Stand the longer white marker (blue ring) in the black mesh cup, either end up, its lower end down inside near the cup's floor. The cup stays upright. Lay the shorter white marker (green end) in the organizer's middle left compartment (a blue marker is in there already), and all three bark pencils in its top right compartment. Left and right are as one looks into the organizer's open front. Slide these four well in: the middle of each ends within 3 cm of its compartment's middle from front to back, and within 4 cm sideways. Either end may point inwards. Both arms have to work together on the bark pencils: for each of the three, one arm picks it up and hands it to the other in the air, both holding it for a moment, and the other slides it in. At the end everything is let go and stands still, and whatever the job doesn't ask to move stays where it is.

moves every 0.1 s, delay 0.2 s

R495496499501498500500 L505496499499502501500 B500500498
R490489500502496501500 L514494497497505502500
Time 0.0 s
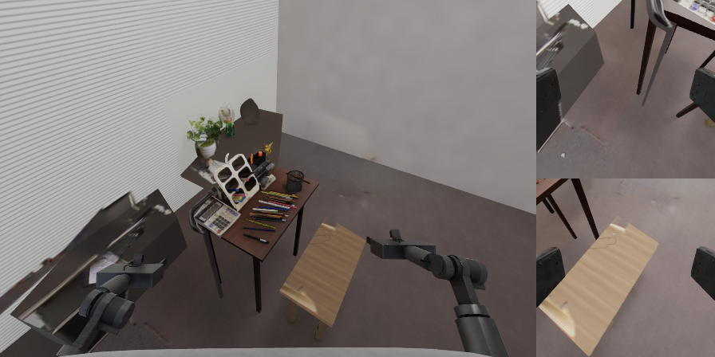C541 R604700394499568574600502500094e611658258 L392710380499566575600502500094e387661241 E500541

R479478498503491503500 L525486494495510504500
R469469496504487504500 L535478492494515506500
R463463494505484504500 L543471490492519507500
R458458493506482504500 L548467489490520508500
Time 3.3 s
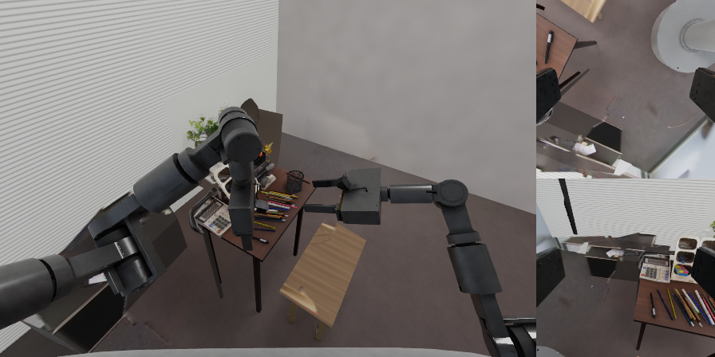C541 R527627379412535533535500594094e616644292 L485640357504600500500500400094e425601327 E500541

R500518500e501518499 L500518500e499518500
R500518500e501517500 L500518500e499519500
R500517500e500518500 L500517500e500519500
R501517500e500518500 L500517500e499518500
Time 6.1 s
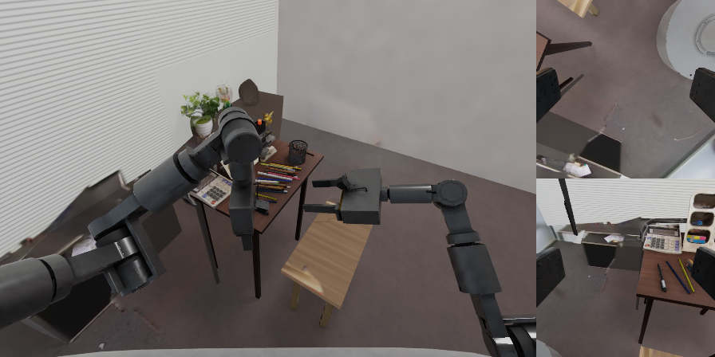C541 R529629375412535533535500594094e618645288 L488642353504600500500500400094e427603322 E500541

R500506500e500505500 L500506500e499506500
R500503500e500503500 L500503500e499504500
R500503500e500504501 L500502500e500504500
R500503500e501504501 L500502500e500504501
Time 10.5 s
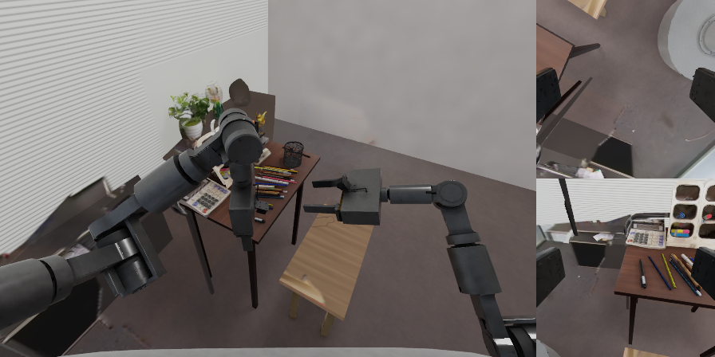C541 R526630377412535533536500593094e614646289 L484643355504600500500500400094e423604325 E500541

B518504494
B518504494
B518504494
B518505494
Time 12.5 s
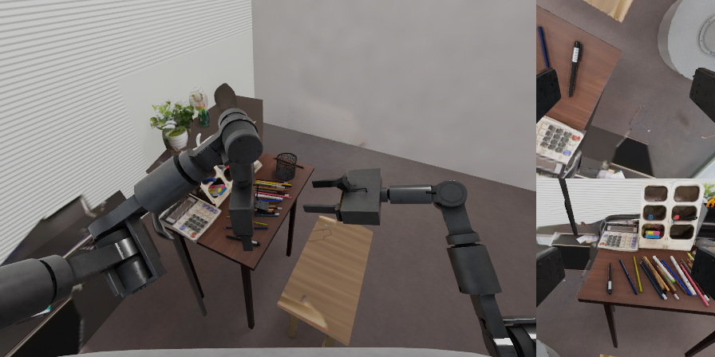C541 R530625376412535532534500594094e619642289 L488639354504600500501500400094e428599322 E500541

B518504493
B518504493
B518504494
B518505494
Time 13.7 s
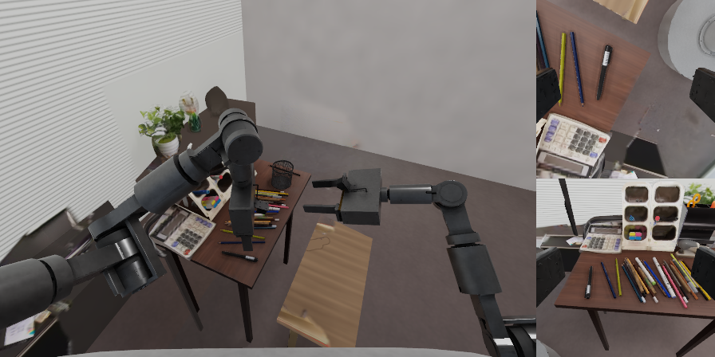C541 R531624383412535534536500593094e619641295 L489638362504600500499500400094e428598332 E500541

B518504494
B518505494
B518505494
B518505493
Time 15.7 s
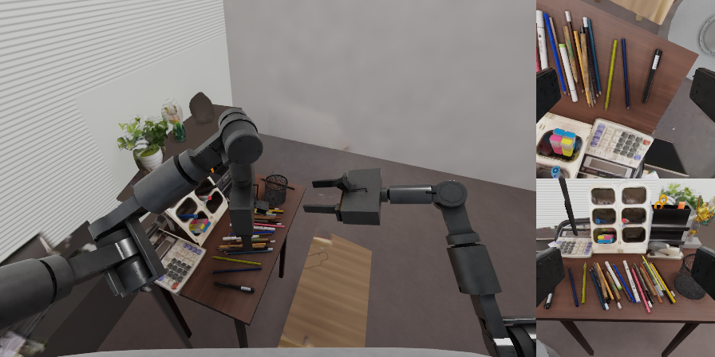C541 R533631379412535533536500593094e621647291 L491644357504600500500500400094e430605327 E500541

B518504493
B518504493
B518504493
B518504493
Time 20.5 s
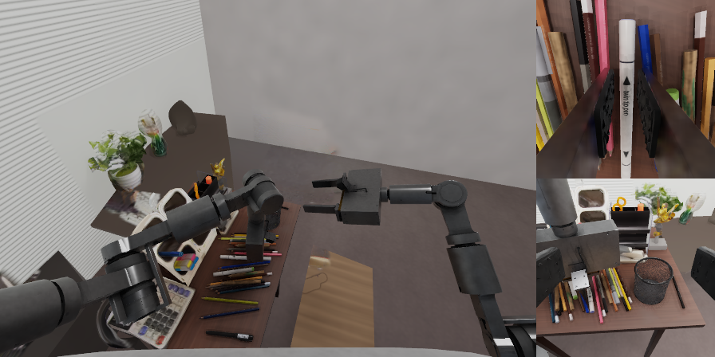C541 R530626380412535532534500594094e619643293 L493683367501600500496500400015e431611320 E500541

L500504499
L500504500
L500505500
L500505500e503506495
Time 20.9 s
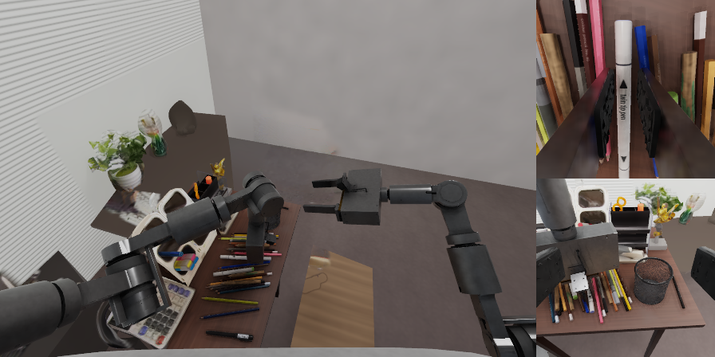C541 R530626380412535532534500594094e619643293 L493684367501600500496500400015e432612320 E500541

L500504500e503505495
L501504499
L500504500
L500500500
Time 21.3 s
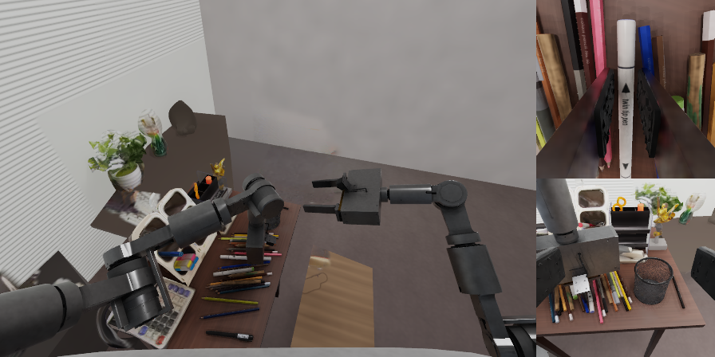C541 R530626380412535532534500594094e619643293 L493685367501600501496501400015e432613319 E500541

L500500500
hold
hold
L500502500500500500490
L500502500500500500490
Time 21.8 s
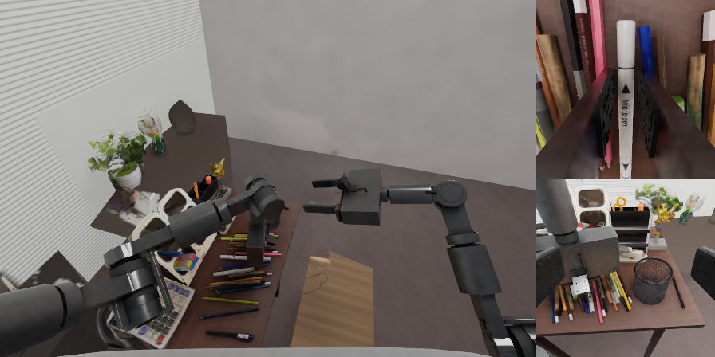C541 R530626380412535532534500594094e619643293 L494685367501600501496501400015e433613319 E500541

hold
hold
L500494500
L500488500
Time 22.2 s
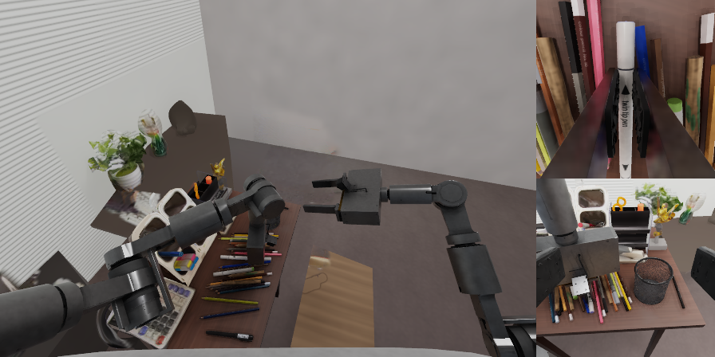C541 R530626380412535532534500594094e619643293 L494685367501600501496501400008e433612319 E500541

L501474502501498499500
L501462505502496498500
L502460513507489494500
L504461521511483490500
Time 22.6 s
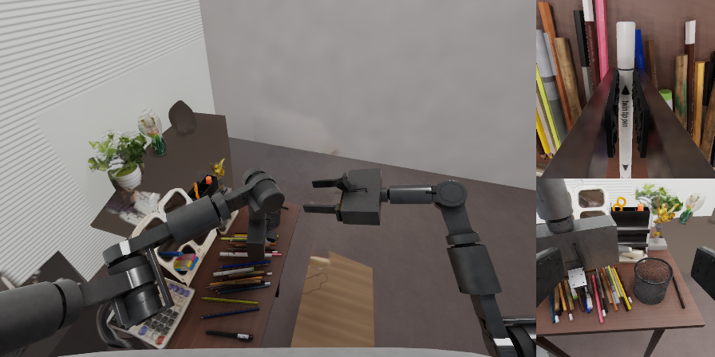C541 R530626380412535532534500594094e619643293 L494678367502600501498501400008e432612319 E500541

L504461526513479488500
L504461528514476487500
L504462528514476486500
L504463528515476486500e490506499
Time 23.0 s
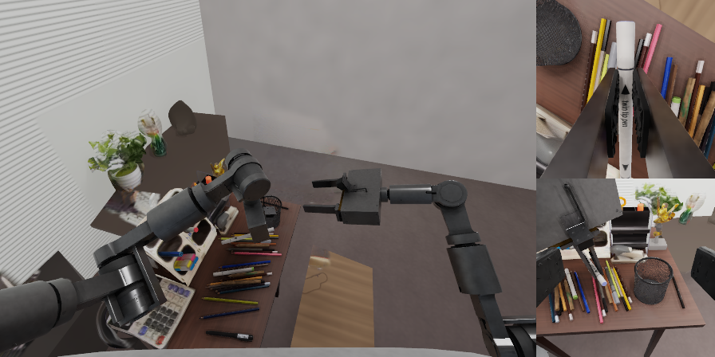C541 R530626380412535532534500594094e619643293 L496657378516596524532518407008e426614320 E500541

L504468528515476487500e493505499
L504471528514476487500
L505475527514476486500
L505478527515476487500
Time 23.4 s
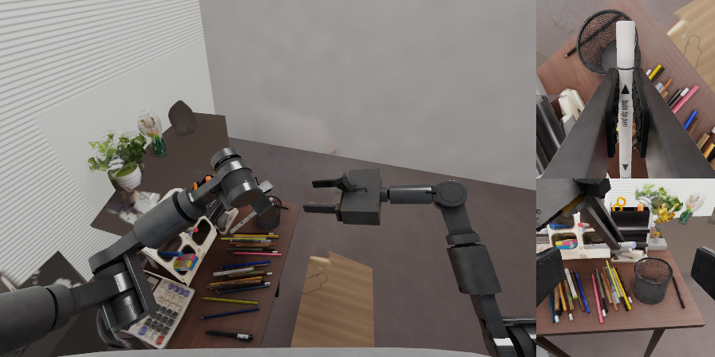C541 R530626380412535532534500594094e619643293 L497644390520586548565525428008e425617318 E500541

L504482527515476487500
L505486527515476487500e515506490
L504489527514476487500e518503491
L504489527514477487500
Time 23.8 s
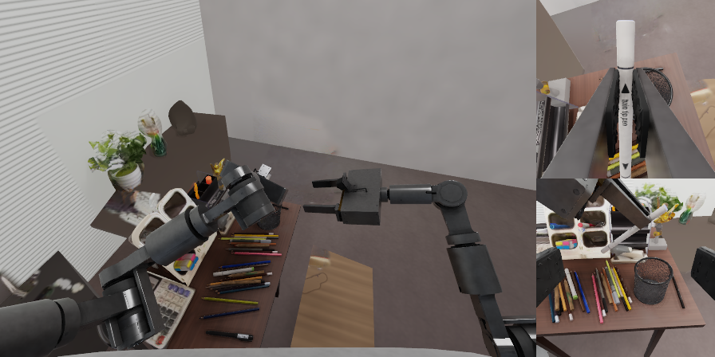C541 R530626380412535532534500594094e619643293 L498634404510566575594519470008e431621313 E500541

L504491524513479488500
L504492521512481490500
L504494514508487494500
L501494509505493498500
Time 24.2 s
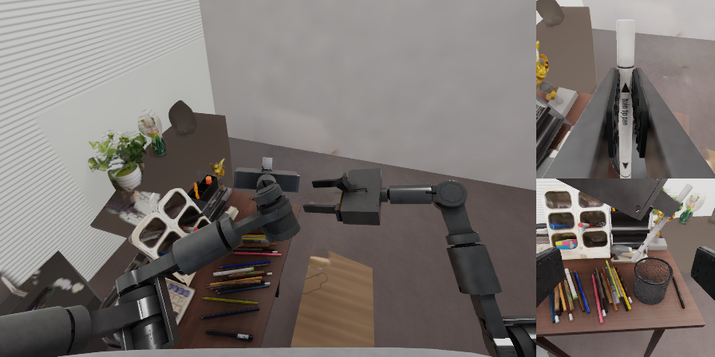C541 R530626380412535532534500594094e619643293 L500631414494549587600502506008e439620311 E500541

L501497504502497498500
hold
hold
hold
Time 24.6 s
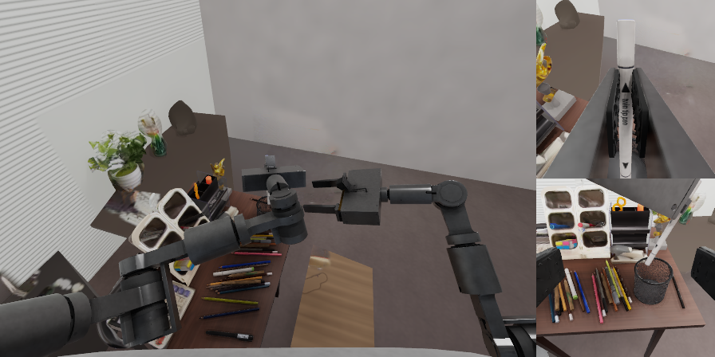C541 R530626380412535532534500594094e619643293 L500630416490546588599500512008e440615314 E500541

L500508501
L500515501
L500531500
L500546500
L499547499e502521482
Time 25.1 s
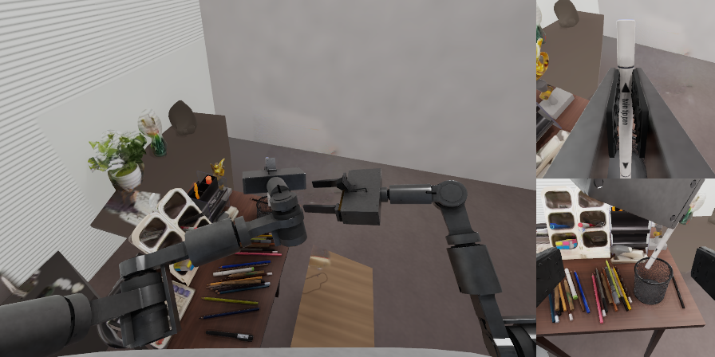C541 R530626380412535532534500594094e619643293 L501634416490546588599499512008e440616313 E500541

L500543499e503518483
L500531499
L500518500
L501508500500501500519
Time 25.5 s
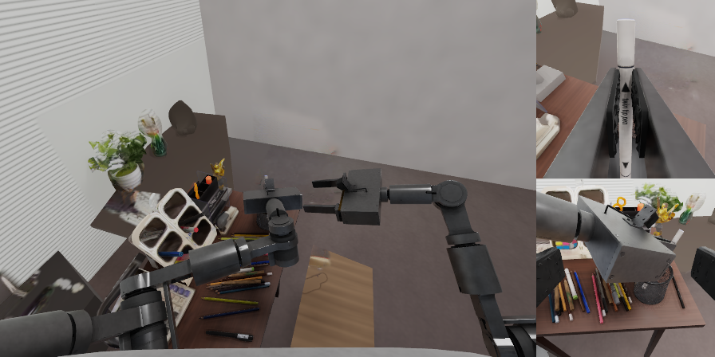C541 R530626380412535532534500594094e619643293 L499653416489546588599500512007e440622308 E500541

L500502499500500500519
L500500500500500500505
hold
hold
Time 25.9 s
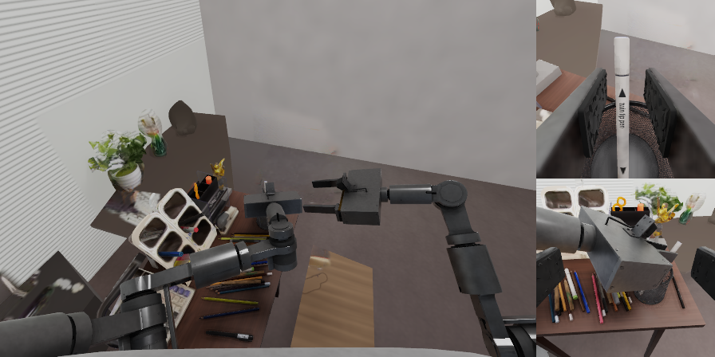C541 R530626380412535532534500594094e619643293 L500656417490546588599499512026e440623307 E500541

hold
R493499501500500500460 L500496494
R487498501500500499460 L501491489
R474496502500501498460 L503481478499502502500
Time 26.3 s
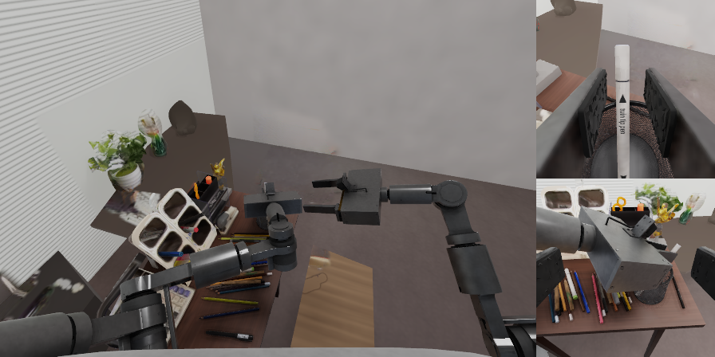C541 R529627380412535532535500594074e618643294 L501655416491546589599499511026e440624307 E500541

R480497502500501499470 L502486483499502502500e500511489
R493498499501500500485 L500498496e502508491
R501501504500502500494 L503501499
R502501503 L502500499
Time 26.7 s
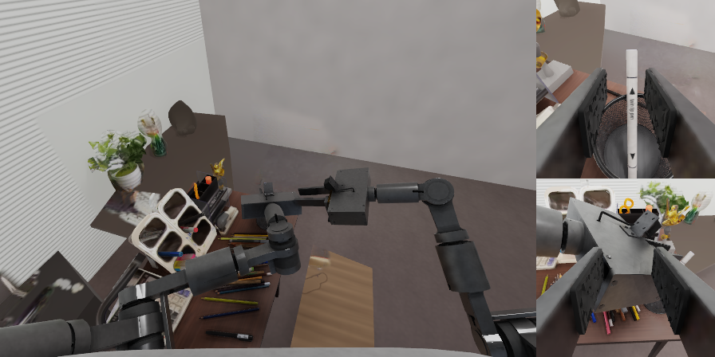C541 R521626378412536531533500594034e615642295 L498651411489547588599501512026e439626305 E500541

R504499507 L502499499
R502500502 L502499500
R501501503 L503500500
R501500503 L503500499
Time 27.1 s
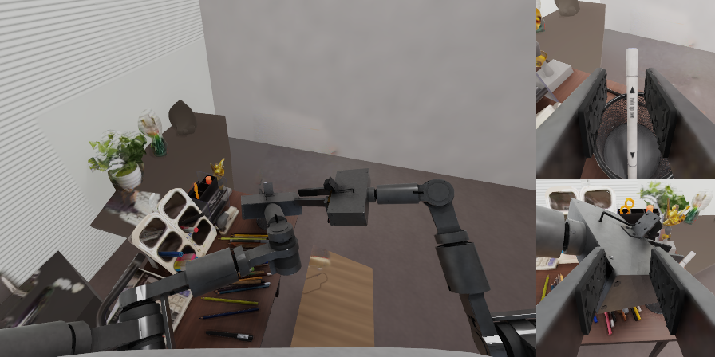C541 R521626377412536531533500594031e614643295 L499651410489547588599501512026e440627304 E500541

R501500503 L502499499
R501501503 L502499500
R501501503 L503500500
R502501503 L503500499
R502500503 L502499499
R501500503 L502500499
R501501503 L503500500
R502501503 L503500500
R501500503 L502499499
R501500503 L502499499
R501501503 L503500500
R501501503 L503500500
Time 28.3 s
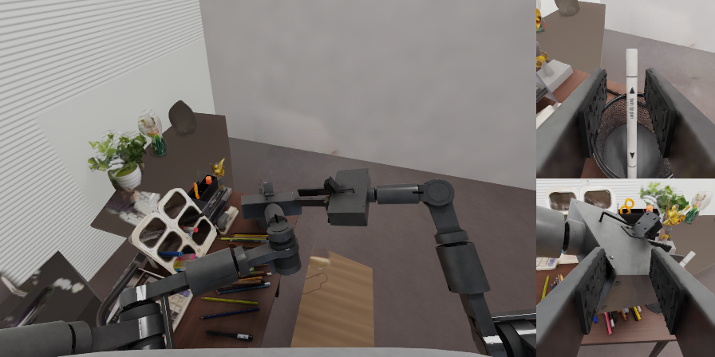C541 R521626378412536531533500594031e614643295 L498651410489547588599501512026e440627304 E500541

R502500503 L502500499
R502500503 L502499499
R501500503 L503499500
R501501503 L503500500
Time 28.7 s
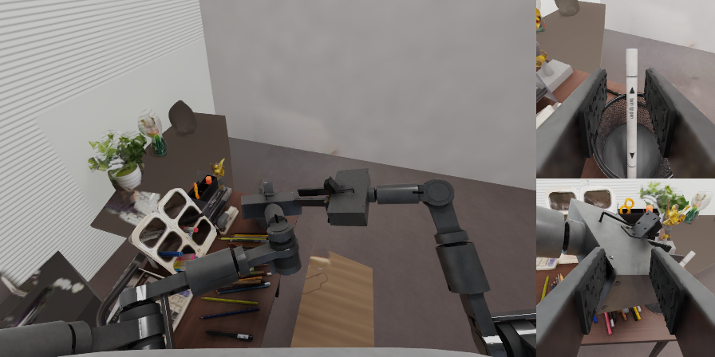C541 R521626378412536531533500594031e614643295 L498651410489547588599501512026e440627304 E500541

R501501503 L502500499
R502500503 L502500499
R501500502 L503500499
R501501503 L503499499
R502501503 L502500500
R502500503 L502500500
R501501503 L503499499
R501501503 L503499499
R502500503 L503500499
R501500503 L502500500
R501501503 L502499500
R508496499500501500514 L503499499
R514492496500501500514 L503500499
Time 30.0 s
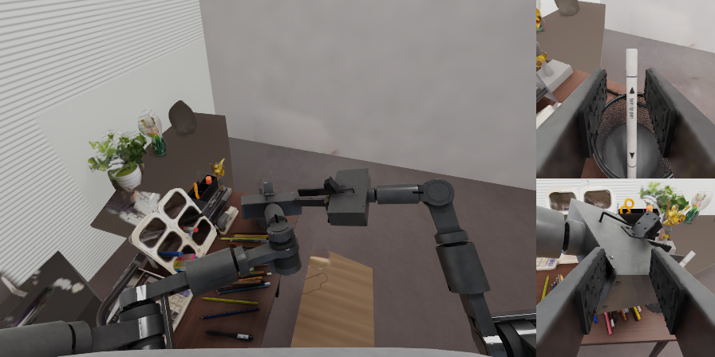C541 R521626378412536531533500594031e615643295 L499651410489547588599501512026e440627304 E500541

R527493496499504497500
R538496495498506494500
R532501499498506493500 L499497495497504501500
R523504502498506494500 L498493490495507503500
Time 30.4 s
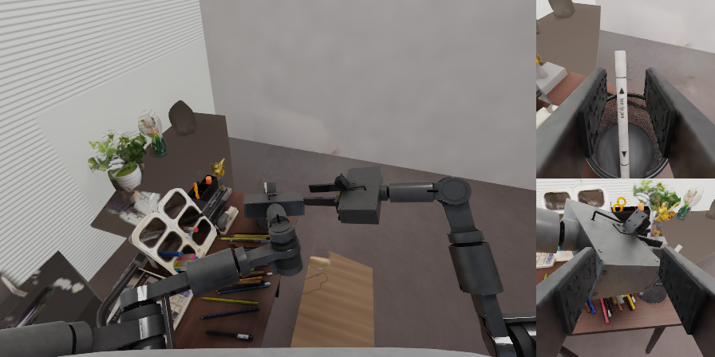C541 R533623377416541536540501592045e621642294 L501650410491546588600501509026e439627304 E500541

R511502502499503497500 L496489479491512507500e489512494
R503501501 L495485470487518510500e487510496
L494488465485521510500
L491493462483523512500
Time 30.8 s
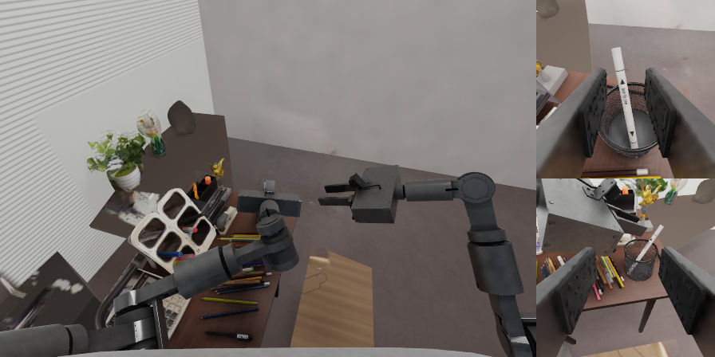C541 R539623378420546540544500590045e625640294 L501645401503558582599512488026e435629304 E500541

L491500464482524513489
L491505466483524513489
L489514467483524513500
L488521469482525513500
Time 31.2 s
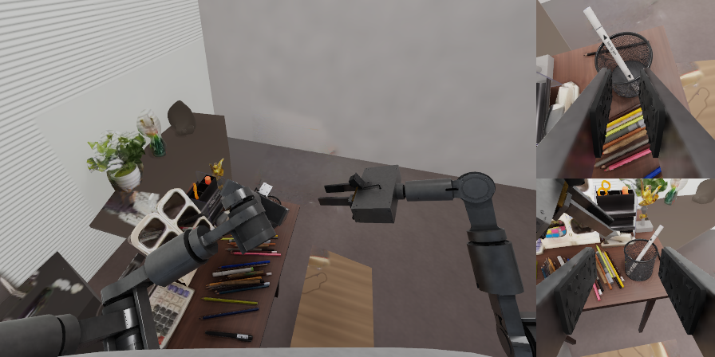C541 R539623378420546540544500590045e625640295 L498644386515576563586522453017e429627308 E500541

L488526470482524513500
L488528471483524513500
L487529471483525513500
L487529470483524514500
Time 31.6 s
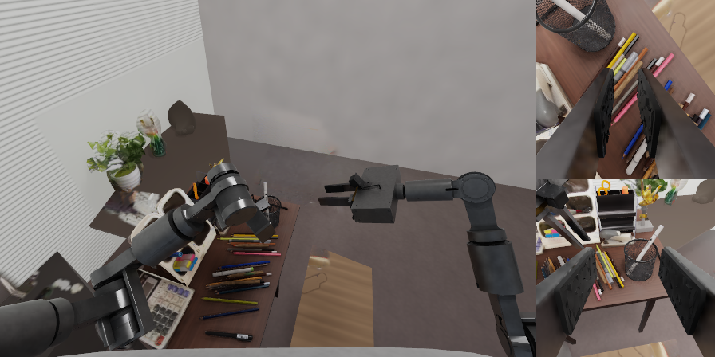C541 R539623378420546540544500590045e625640295 L493655371516594529551518416016e424622315 E500541

L489529474485521512500
L491530478486518510500
L494534486492510506500
L498537494497504503500
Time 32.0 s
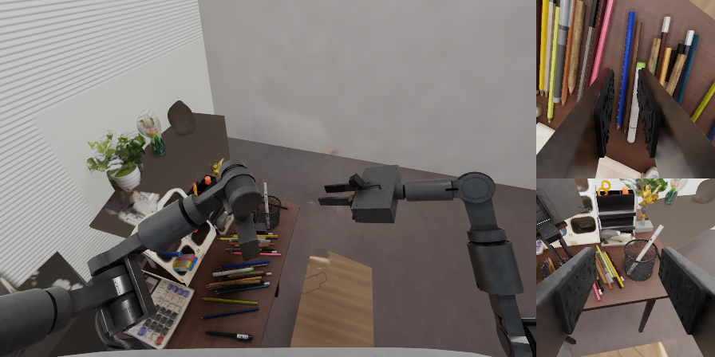C541 R539623378420546540544500590045e625640294 L486669359502600503518502402015e423618318 E500541

L499530497
L500520499
L500511500
L499503500
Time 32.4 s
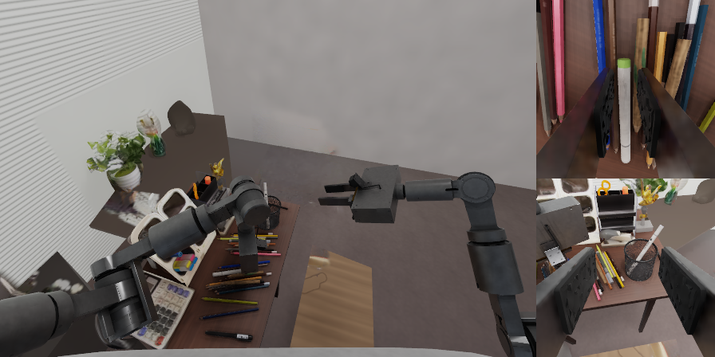C541 R539623378420546540544500590045e625640295 L487680357500600500514500401015e424620317 E500541

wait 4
L500502500
L500504500
L500504500
L500504500
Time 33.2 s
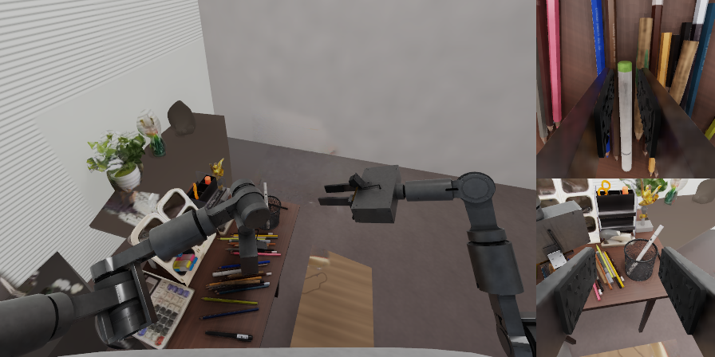C541 R539623378420546540544500590045e625640295 L487682357500600500514500401015e424620316 E500541

L500504500
L500504500e504506494
L500504500e504506494
L501505499
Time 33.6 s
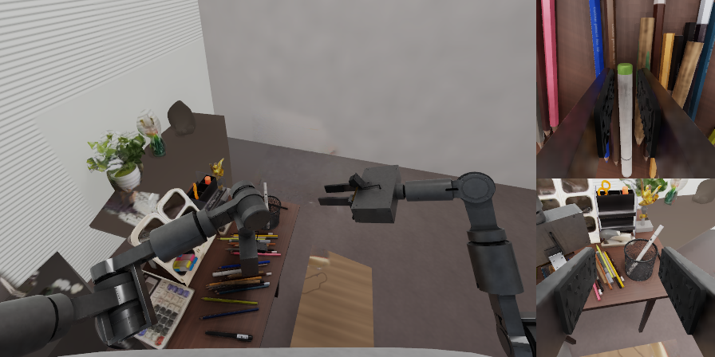C541 R539623378420546540544500590045e625640295 L486683358500600500514500401015e424621316 E500541

L500504500
L500504500
L500500500
L500500500
